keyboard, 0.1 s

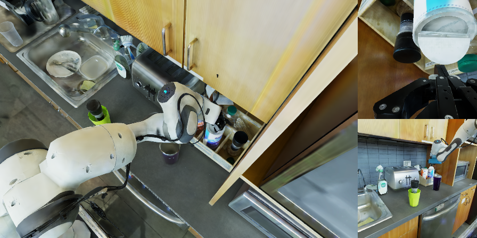R 188 832 421, 66 75 10, -14 -1 99, 1. Camera 1181, 1 89 46, 100 -1 0

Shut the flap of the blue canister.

> a7 s1 x1
